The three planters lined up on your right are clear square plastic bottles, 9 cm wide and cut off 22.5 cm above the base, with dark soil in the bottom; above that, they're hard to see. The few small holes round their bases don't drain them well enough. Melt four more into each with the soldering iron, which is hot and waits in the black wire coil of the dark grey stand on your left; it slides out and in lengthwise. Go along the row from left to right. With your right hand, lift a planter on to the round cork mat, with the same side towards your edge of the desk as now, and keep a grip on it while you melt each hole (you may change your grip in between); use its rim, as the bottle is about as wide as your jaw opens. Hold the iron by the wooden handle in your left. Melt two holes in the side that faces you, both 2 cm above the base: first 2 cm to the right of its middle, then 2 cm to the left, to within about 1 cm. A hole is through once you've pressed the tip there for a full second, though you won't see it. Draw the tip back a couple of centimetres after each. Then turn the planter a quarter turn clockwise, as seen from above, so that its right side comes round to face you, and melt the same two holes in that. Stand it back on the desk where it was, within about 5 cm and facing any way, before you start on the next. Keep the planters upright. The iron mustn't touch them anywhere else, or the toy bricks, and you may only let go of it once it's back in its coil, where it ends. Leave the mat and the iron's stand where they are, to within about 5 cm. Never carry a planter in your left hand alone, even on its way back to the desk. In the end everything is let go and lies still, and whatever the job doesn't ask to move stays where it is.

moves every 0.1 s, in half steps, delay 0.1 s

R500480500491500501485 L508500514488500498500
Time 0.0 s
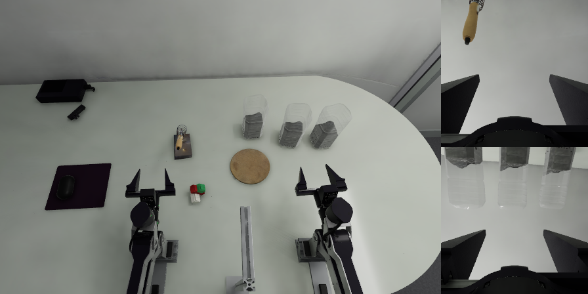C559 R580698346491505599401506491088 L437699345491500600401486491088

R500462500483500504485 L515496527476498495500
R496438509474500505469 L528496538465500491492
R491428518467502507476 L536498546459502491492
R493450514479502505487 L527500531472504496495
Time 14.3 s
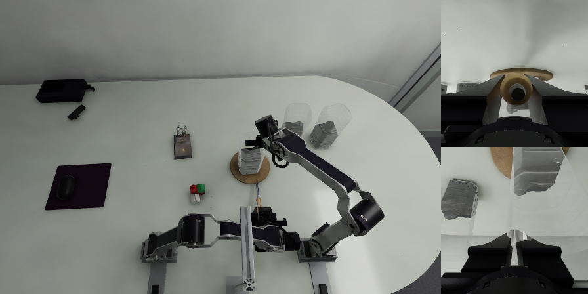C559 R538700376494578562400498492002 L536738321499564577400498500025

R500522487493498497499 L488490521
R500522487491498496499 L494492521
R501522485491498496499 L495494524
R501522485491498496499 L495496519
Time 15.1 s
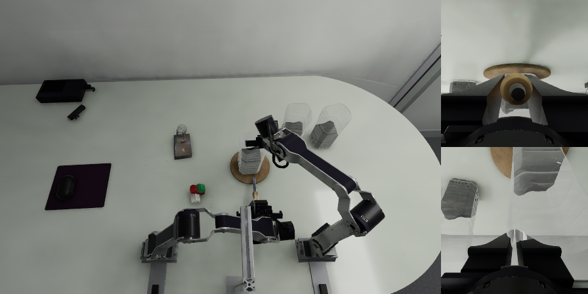C559 R539700376494578562400498492002 L533738328499563577400498500025

R501522485491498496499 L498496510
R501522485491498496499 L498496512
R501522485491498496499 L498496512
R501522485491498496499 L497494514
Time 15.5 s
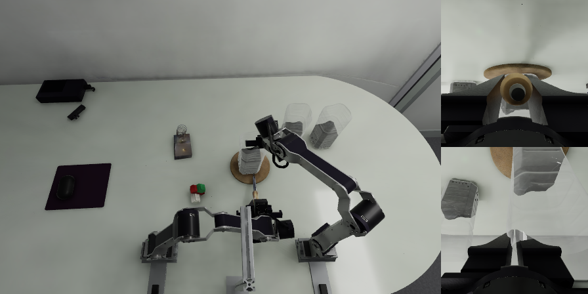C559 R539700376494578562400498492002 L533738328499564577400498501025

R501522485491498496499 L497494514
R501522485491498496499 L497494514
R501522485491498496499 L498494512
R501522485491498496499 L498494512
R501522485491498496499 L495496513
R501522485491498496499 L496496511
R501522485491498496499 L498496512
R501522485491498496499 L498496512
R501522485491498496499 L496496511
R501522485491498496499 L496496511
R501522485491498496499 L496496511
R501522485491498496499 L496496511
R501522485491498496499 L496496511
R501522485491498496499 L496496511
R501522485491498496499 L498496493
R501522485491498496499 L499496474
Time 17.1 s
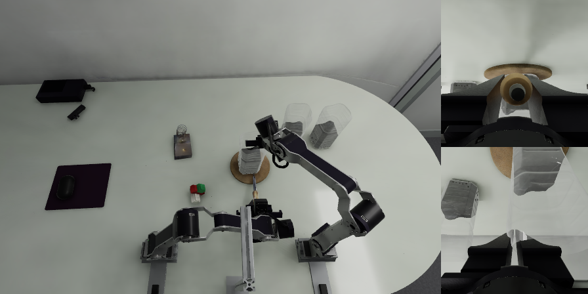C559 R539700376494578563400498493002 L533738328500564577400498501025

R501522485491498496499 L493498457
R501522485491498496499 L489500445
R501522485491498496499 L470500461
R501522485491498496499 L457500484
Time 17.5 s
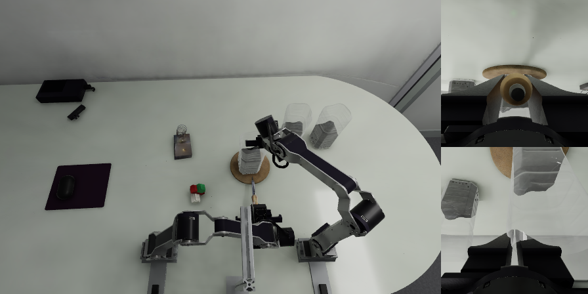C559 R539700376494578563400498493002 L532738322499564577400499499025

R501522485491498496499 L456496498
R501522485491498496499 L472494511
R501522485491498496499 L487494518
R501522485491498495499 L492496521
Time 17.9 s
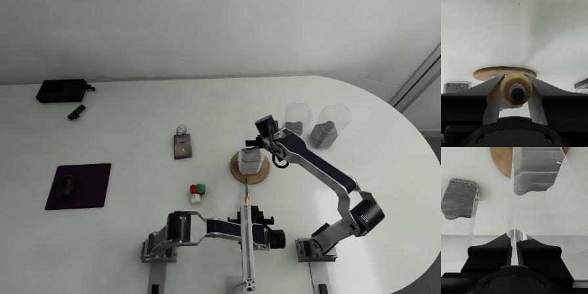C559 R539700376494578563400498493002 L525738323499564577400498500025

R501522485491498495499 L494498515
R501522485491498496499 L495498513
R503522486491498496499 L498498512
R501522485491498496499 L498498510
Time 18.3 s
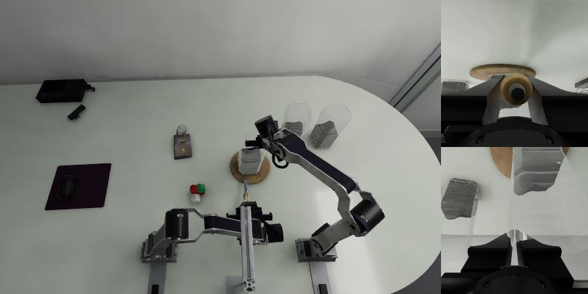C559 R538700376494578563400498493002 L524738326499563577400498500025

R501522485491498496499 L499498508
R501522485491498496499 L500498504
R501522485491498496499 L500498506
R501522485491498496499 L500498506
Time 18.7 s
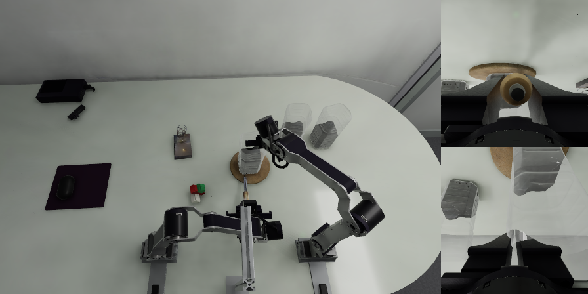C559 R539700376494578563400498493002 L524738327499564577400498500025

R501522485491496496499 L499498508
R501522485491496496499 L498498506
R501522485491496496499 L498498506
R501522485491496496499 L498498506
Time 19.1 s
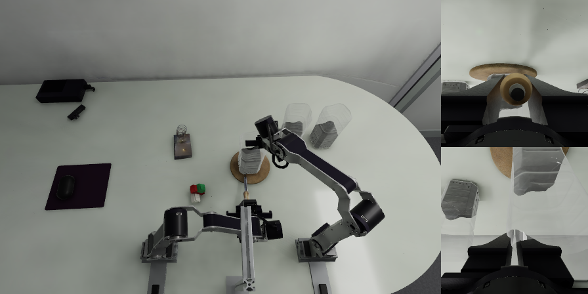C559 R539700376494578563400498493002 L524738327499564577400498501025

R501522485491496496499 L498496506
R501522485491496496499 L498498506
R501522485491496496499 L498498506
R501522485491496496499 L498498506
R501522485491496496499 L498498506
R501522485491496496499 L498498506
R501522485491496496499 L498498506
R501522485491496496499 L498498506
R501522485491496496499 L498498506
R501522485491496496499 L498498506
R501522485491496496499 L498498506
R500518489493496495499 L500496489
R500512494495496496499 L500496470
R500508496497496497499 L509496452
R500504500499496497499 L525500439
R500506500499498497540 L547502456
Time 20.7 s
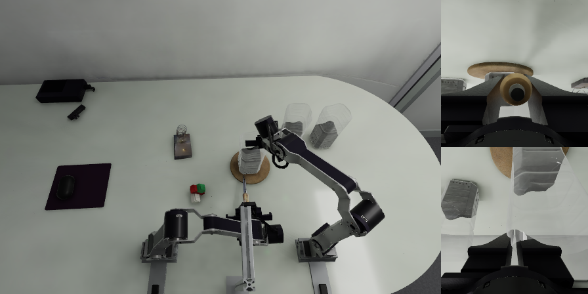C559 R539700376494578563400498493002 L524736324498563577400499498025

R501506498497498497540 L562506478
R506488489498492495532 L560508493
R508466484500488496512 L553510494
R508442478501480498500 L530508494
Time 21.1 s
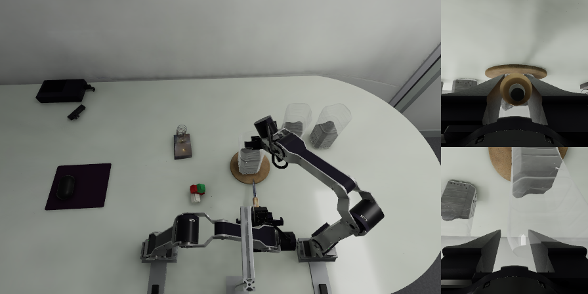C559 R538699374491579561401498488044 L535737321499563577400500499025

R509432476501476498500 L513506494
R509446486503486499500 L503504493
R510460491503482497500 L501504492
R505470487501470496500 L501502492
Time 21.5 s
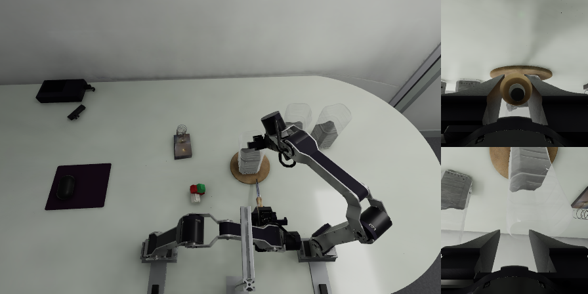C559 R537690371483579559403498475044 L537737321499563577400500499025

R507478488501466498500 L501502492
R507484492503466499500 L502502494
R507492494501466496500 L502502494
R504494495501466496500 L500502496
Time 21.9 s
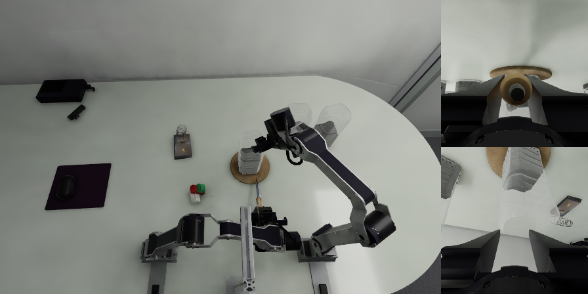C559 R535688368469579553413498451044 L537737321499563577400499499025

R504498495500464496500 L500502496
R506498496499464497500
R505500498499466497500
R503502497500466496500
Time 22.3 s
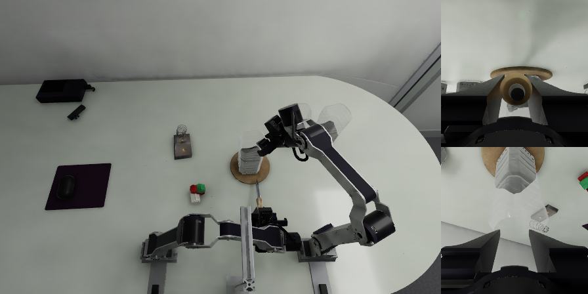C559 R534687366456579542429498430044 L537737320499564577400499500025

R501500496500466496500
R503500497500466496500
R503500497501466496500
R503500497501466496500
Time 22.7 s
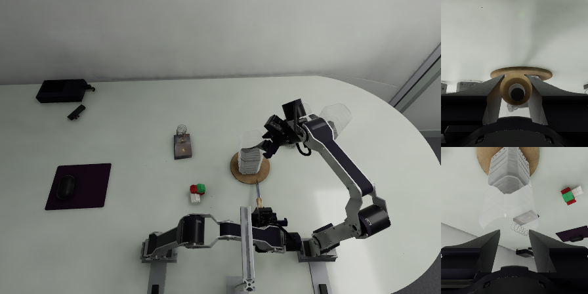C559 R533688365447580528452499412044 L537737320499564577400499500025

R503500497500466496500
R503500497500466496500
R503500497499464497500
R503500497499464497500
